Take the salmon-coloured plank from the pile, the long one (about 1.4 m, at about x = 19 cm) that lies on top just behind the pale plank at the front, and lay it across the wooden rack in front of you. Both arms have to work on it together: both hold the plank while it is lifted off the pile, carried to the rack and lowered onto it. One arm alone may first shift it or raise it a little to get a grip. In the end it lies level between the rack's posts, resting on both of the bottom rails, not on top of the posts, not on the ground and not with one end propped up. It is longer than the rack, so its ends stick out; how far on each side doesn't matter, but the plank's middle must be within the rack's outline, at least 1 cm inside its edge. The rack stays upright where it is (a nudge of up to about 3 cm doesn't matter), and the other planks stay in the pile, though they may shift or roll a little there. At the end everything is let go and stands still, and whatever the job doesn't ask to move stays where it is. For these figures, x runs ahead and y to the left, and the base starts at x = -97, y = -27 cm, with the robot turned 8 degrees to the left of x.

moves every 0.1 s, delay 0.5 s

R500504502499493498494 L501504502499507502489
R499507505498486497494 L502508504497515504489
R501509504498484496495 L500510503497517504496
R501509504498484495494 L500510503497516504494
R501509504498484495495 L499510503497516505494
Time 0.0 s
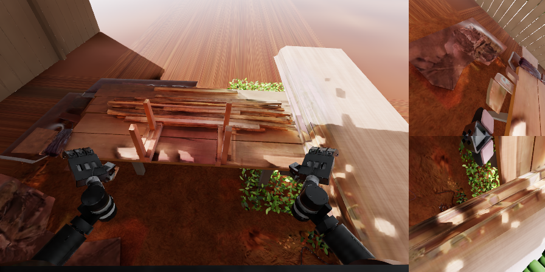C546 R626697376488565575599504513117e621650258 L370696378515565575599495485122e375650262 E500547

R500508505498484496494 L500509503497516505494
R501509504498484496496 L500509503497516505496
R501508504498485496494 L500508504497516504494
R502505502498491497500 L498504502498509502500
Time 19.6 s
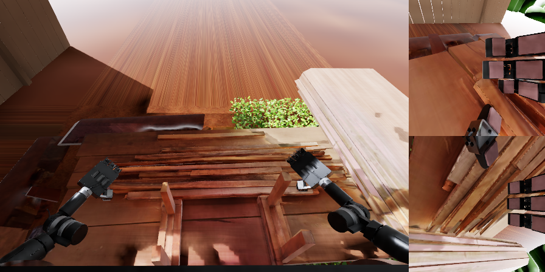C546 R623712386450581529541492591070e658636263 L375720383546586523537505407012e348644258 E500547

hold
hold
R495504498500500502500
R491508495500500503500
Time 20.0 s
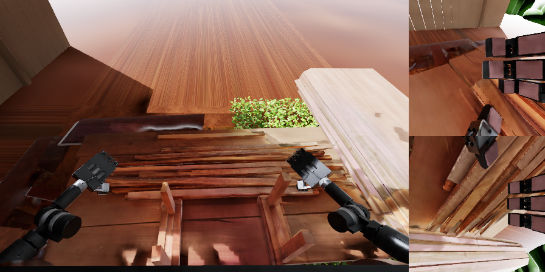C546 R623712386450581529541492591070e658636263 L375708383543587523537506407012e347644253 E500547

R490510495500500503500
R492511496500500504500e488509496
R493512496499500504500e486510496
R496509496
R499509499
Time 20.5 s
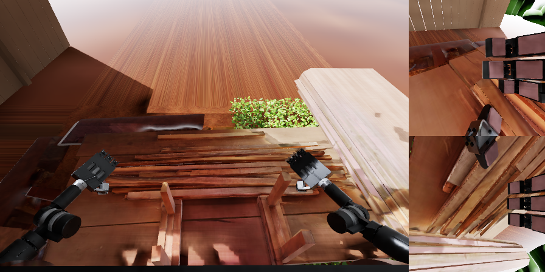C546 R622712385448580530541493591070e657636263 L374707383543587523537507407012e347644253 E500547

R500513500
R499508500
R499508500500500500494e486508498
R500511500500500500494e482510499
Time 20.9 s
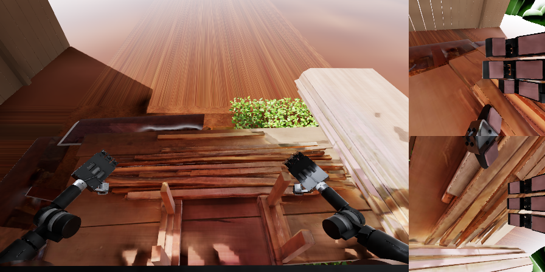C546 R619717383444577529542496591070e653639262 L374707383543587523537507407012e347644253 E500547

R500513499500500500496
R499511500500500500495
R499509502500500500493
R499508503500500500492e483506504
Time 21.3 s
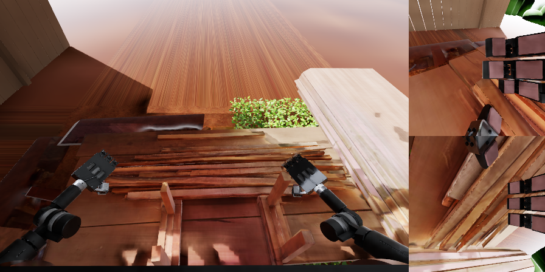C546 R619721383444577529542496591066e650640263 L374707383543587523537507407012e347644253 E500547

R500505503500500499491
R499502502500500500489
R500500501500500500474
R500500501500500500472
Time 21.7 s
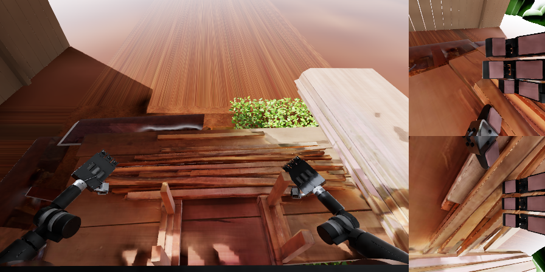C546 R619725384443577529542496591053e645642264 L374707383543587523537507407012e347644253 E500547

hold
hold
hold
hold
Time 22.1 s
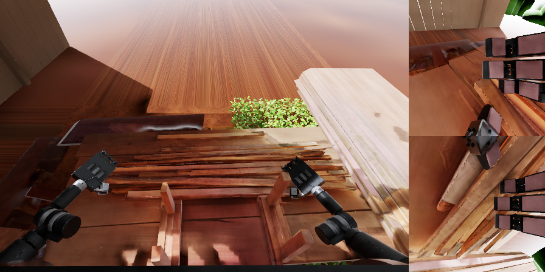C546 R619727384444577529542496591026e641643266 L374707383543587523537507407012e347644253 E500547

hold
R500495500
R501491500500500499500
R501485500500500498500e507501487
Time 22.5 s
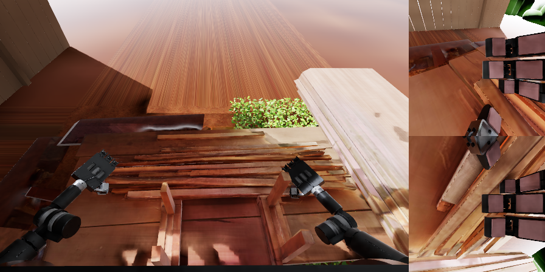C546 R619727385444577529542496591012e641643265 L374707383543587523537507407012e347644253 E500547

R501481500500500498500e509501485
R502479500501501498500
R502479500
R501488499
R501497500
hold
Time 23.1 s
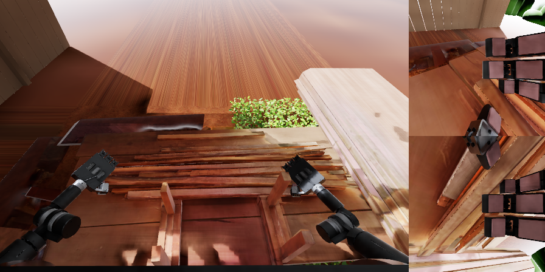C546 R619722385446579529541495591012e644643262 L374707383542587523537507407012e347644253 E500547

hold
R500489500500500499500 L500491501500500497500
R499478499 L501481501500500494500
R500466498 L500471501500500496500
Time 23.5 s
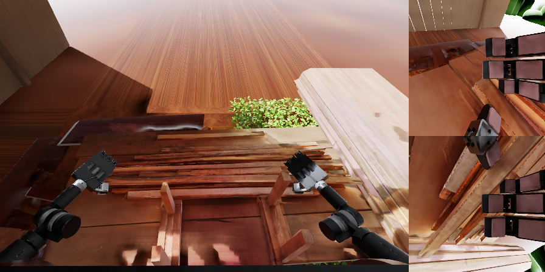C546 R619716385447579530542494591012e647643258 L374707383543587523537507407012e346644253 E500547

R501458498 L500465500
R501452498500500499500 L501459500
R501449498 L501456501500500498500
R500447498 L501455501
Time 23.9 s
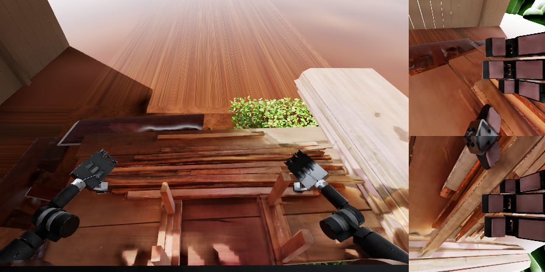C546 R619713385448580530542494591012e648643257 L374704383545586523537505407012e345644252 E500547

R500447498500501499500 L500455501
R501448495e497502493 L501455497501500499500
R500448492 L501455494
R500455479 L501462482500501499500
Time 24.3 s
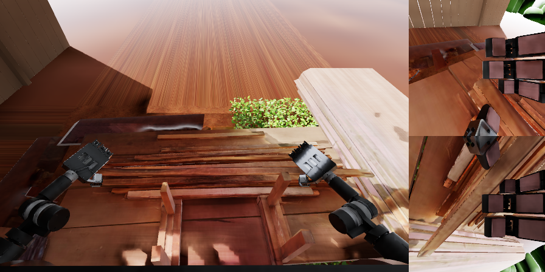C546 R620694384449581529542494591012e652642251 L375688384547585523537504407012e344643250 E500547

R502460468501500499500 L502466471
R501479474e497503478 L502482475e503502480
R500494484e494504484 L501494484e506504485
R499498486 L501498486
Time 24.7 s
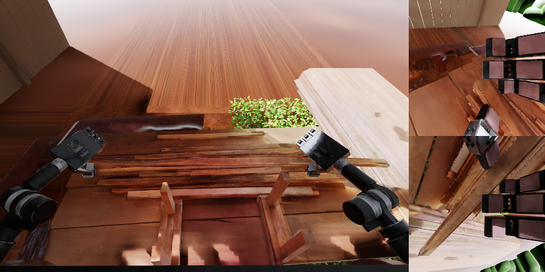C546 R620672382451582529542493590012e653641247 L375669383549584523537504407012e344643249 E500547

R500497486 L501498486
R500497486 L501498486
R500498486 L501498486
R500498486 L501498486
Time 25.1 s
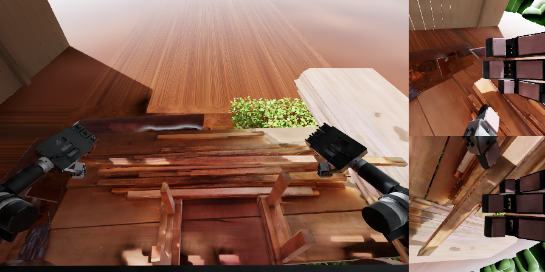C546 R621658372451582530542492590012e654641240 L375658373549584523536504407012e342642243 E500547

R500498489e495502489 L501499489
R500500489e494502488 L501500489
R499500487 L501500487
R500501486 L501501486
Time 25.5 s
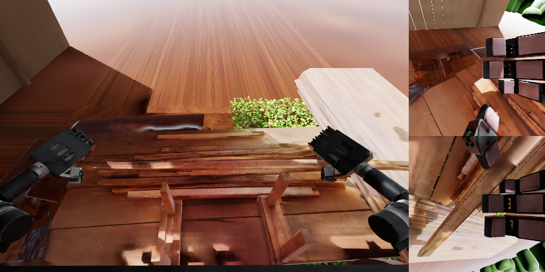C546 R621657366451582530542492590012e654641234 L375657368549584523537503407012e342642238 E500547

R500501486 L501501486
R500501486 L501501486
R500500486 L501500485
R500500486 L501500485
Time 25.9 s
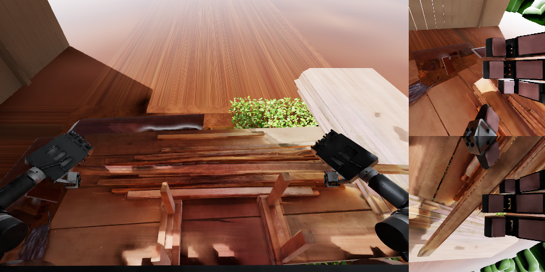C546 R621656360451582530542492590012e653641229 L376656362549584523537503407012e342642233 E500547

R499501488 L501501488
R500501488 L501501488
R500501487 L501501487
R500502486 L501502486
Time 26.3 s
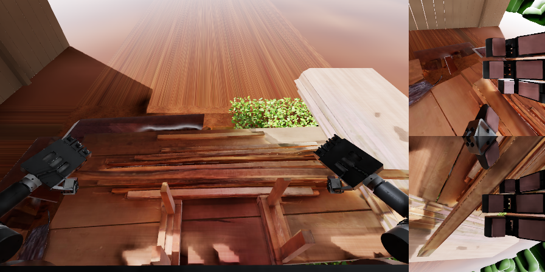C546 R621656355451582530542492590012e653640223 L376656357549584523537503407012e342641227 E500547

R500502486 L501502486
R500502486 L501502485
R500502486 L501502485
R500502485 L501502486
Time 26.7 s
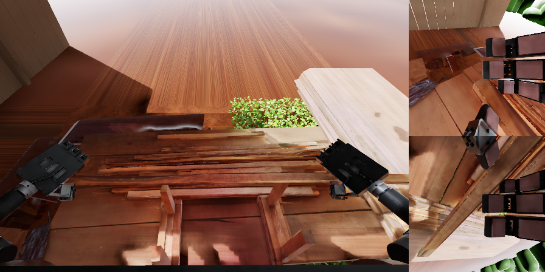C546 R621656349451582530542492590012e654638217 L376656351549584523537504407012e342640221 E500547

R500501488 L501501489
R500504490 L501504489e506498486
R500507489 L501507488e507497483
R500508488 L502508487
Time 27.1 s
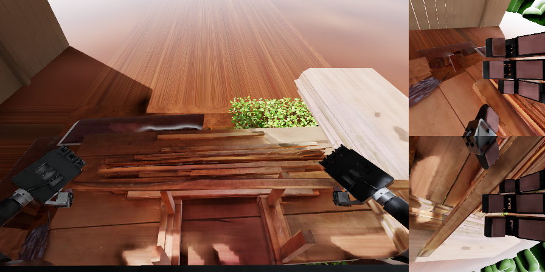C546 R621657343451582530542492590012e654636211 L376657345549584523537504407012e342638215 E500547

R500508488 L501508488
R500508488 L501508488
R500508487 L501509487
R500508487 L501509487
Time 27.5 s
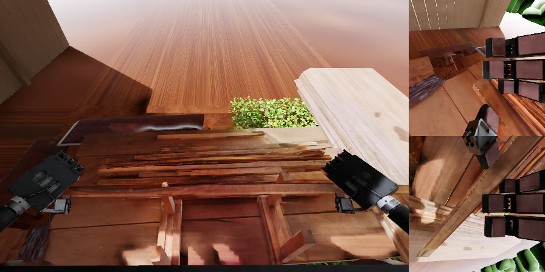C546 R621658338451582530542492590012e654634205 L376658340549584523536504407012e343636209 E500547

R500506491 L501507491
R500509494 L501509494
R500512495 L500512495
R499514495 L500514495
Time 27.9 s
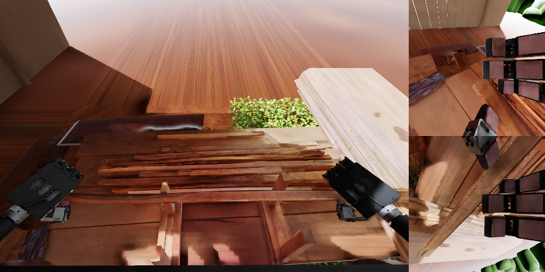C546 R622661334451582530542492590012e654632200 L376661336549584523537504407012e343634203 E500547

R499513496 L501514495
R500513495 L501514495
R500513495 L501514495
R499514495 L501514495
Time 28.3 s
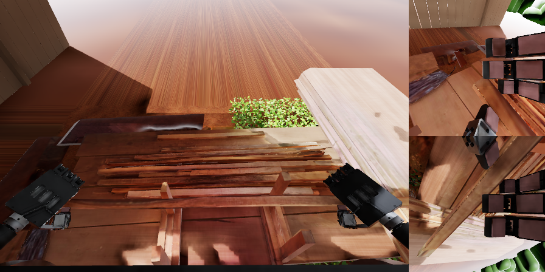C546 R622664330451582530542492590012e654629195 L377665332550584523537504407012e344632198 E500547

R499511496 L500511496
R500511498 L500511497
R500513500 L500513499
R499513500 L501514500
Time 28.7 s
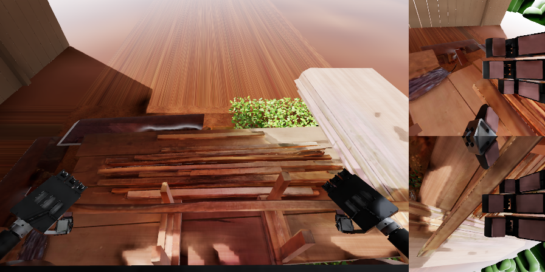C546 R622670328451582530542492590012e654628193 L377670330550584523537504407012e344631196 E500547

R499513500 L501514500
R499514499 L500514499
R499514499 L500514499
R500514500 L500515500500500499500
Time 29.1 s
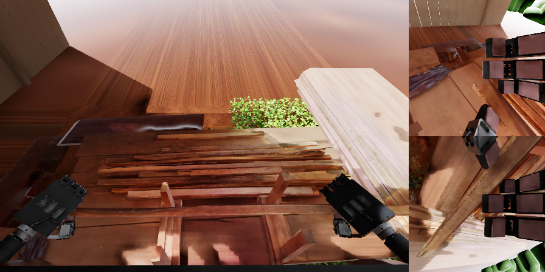C546 R622675327451582530542492590012e654628192 L377676329550584523537503407012e343630195 E500547

R500511500 L501512500
R499511500 L501511500
R499513500 L500513500
R499514500 L500515499
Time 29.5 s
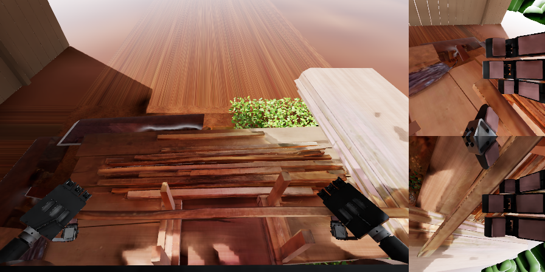C546 R622680327451582530542492590012e654629193 L377682329550584523537503407012e343631196 E500547

R500513500 L501514499
R500513500 L500514500
R499514500 L500514500
R499514500 L501514500
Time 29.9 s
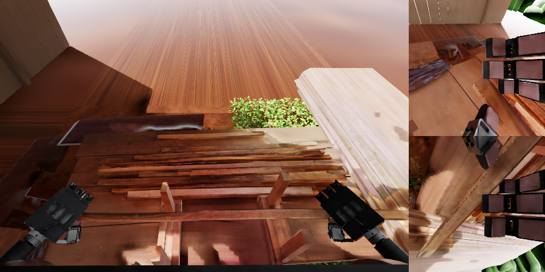C546 R622685327451582530542492590012e654629194 L377687329550583523537503407012e342631197 E500547

R499511500 L500512500
R499511500 L500511500
R500513500 L500513500
R500514500 L501514500
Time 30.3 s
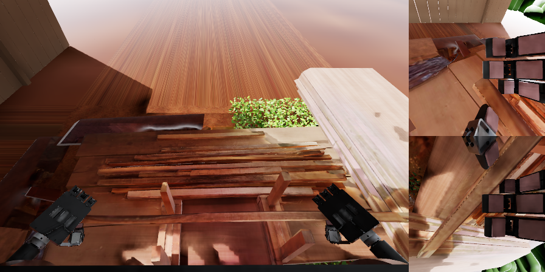C546 R622691327451582530542492590012e654630196 L377693328550583523537503407012e342632199 E500547

R499513500500500499500 L501514500
R499513500 L500514500
R499514500e503502507 L500514500
R500514500e504502507 L501514500
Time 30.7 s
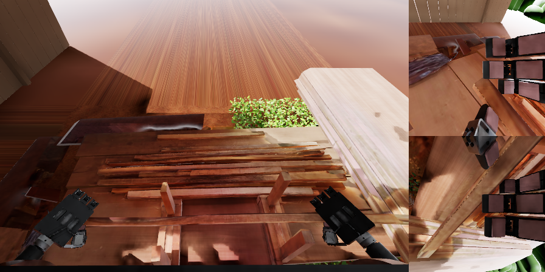C546 R622696327451582530542492590012e654632197 L377698328550583523537503407012e342633201 E500547

R499511500 L501511500
R499511500 L501511500
R500513500 L500514500
R500513500 L500515500e496502509
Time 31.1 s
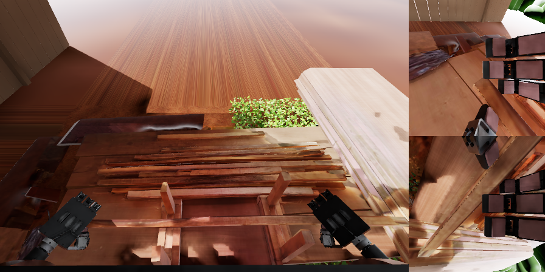C546 R622702327452582530542491590012e653633199 L377704328550583523537503407012e342634203 E500547

R499513500 L501513500e496502509
R499512500 L501512500
R499511500 L500511500
R499509500 L500509501
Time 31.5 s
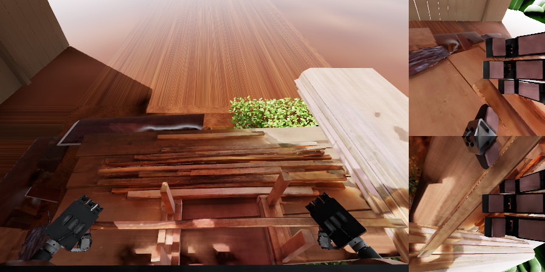C546 R622706327452582530542491590012e654634201 L377709328550584523537503407012e342635205 E500547

R499508500 L500509500
R500508500 L501508500
R500507500 L501507500
R499507500 L500507500
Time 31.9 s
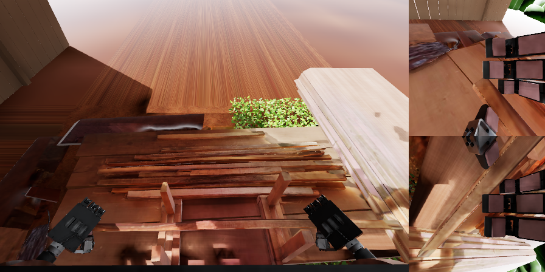C546 R622712326452582530542491590012e654635204 L377715328550583523537503407012e341636208 E500547

R499506500 L500506500500500499500
R499505500 L501505500
R499505500 L501505500
R500505500 L500505500
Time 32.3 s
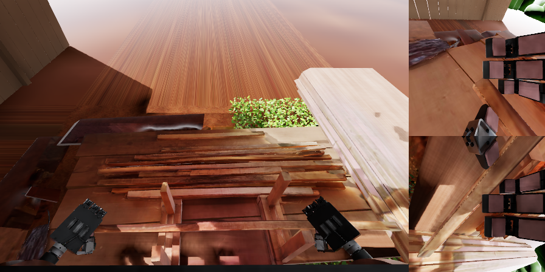C546 R622715326452582530542491590012e653636205 L377719328550584523537503407012e341638210 E500547

R500504500 L500504500
R499504500 L501504500
R499503500 L501503500
R499503500 L500503500
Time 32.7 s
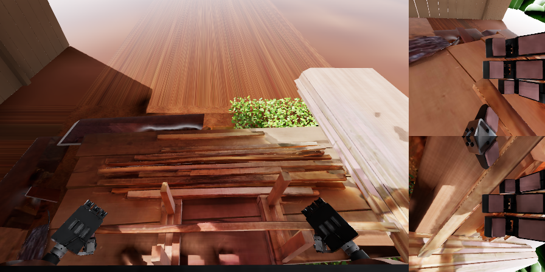C546 R622718326452582530542491590012e653637206 L377721328551583523537503407012e342638211 E500547

R499503500 L500503500
R499503500 L500503500
R500503500 L501503500
R500502500 L501502500
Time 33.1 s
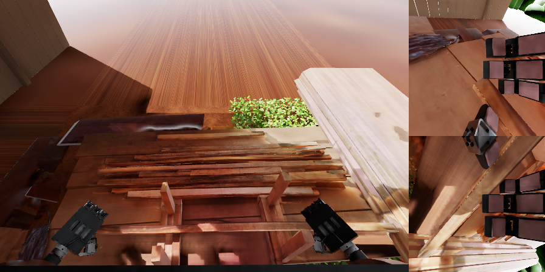C546 R622719326452582530542492590012e652637207 L377723328551583523537503407012e342639212 E500547

R499502500 L500502500
R499503500 L500503500
R499502500 L500502500
R499502500 L501502500
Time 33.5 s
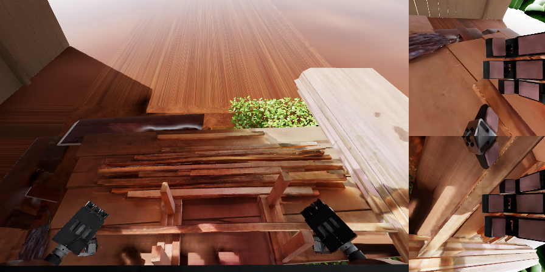C546 R622720326452582530542491590012e652638207 L377724328551583523537503407012e342639213 E500547

R500502500 L501502500
R500503500 L500502500
R499503500 L500503500
L501502500
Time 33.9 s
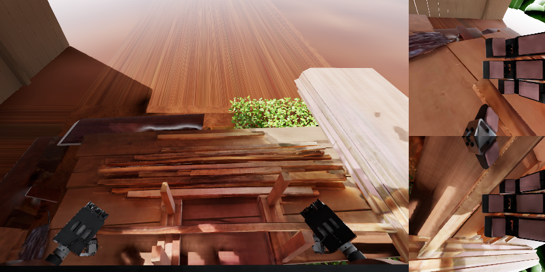C546 R622721326452582530542491590012e652638208 L377725328551583523537503407012e342639213 E500547

hold
hold
hold
R499501500 L500501500
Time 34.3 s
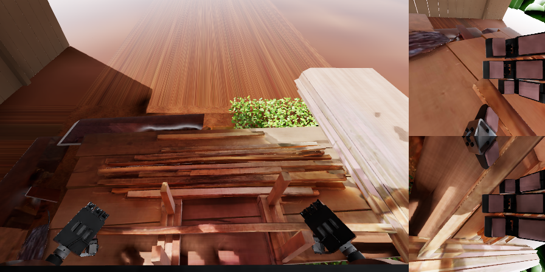C546 R622722326452582530542492590012e652638208 L377726328551583523537503407012e343640214 E500547

R499502500 L500502500
R499502500 L500502500
R500503500 L501502500
R500503500 L501503500
R499502500 L500502500
R499502500 L500502500
R499503500 L501503500
